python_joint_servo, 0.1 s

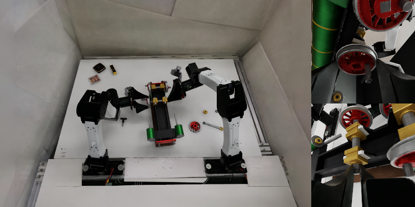R joints 17 125 94 -52 -78 -47, 338 -34 132, -27 94 -21, 81 10 -57, 11. L joints -8 120 39 76 70 -108, 324 92 124, 22 -97 -3, 38 5 92, 66. Camera -178 44 953, 51 0 -86, -1 -100 0
right.servo_j([0.300, 2.178, 1.639, -0.909, -1.355, -0.818])
right.gripper.move(0.011)
left.servo_j([-0.139, 2.095, 0.675, 1.332, 1.214, -1.882])
left.gripper.move(0.066)

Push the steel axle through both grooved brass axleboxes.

right.servo_j([0.309, 2.163, 1.608, -0.833, -1.354, -0.754])
right.gripper.move(0.000)
left.servo_j([-0.152, 2.099, 0.678, 1.336, 1.201, -1.885])
left.gripper.move(0.051)
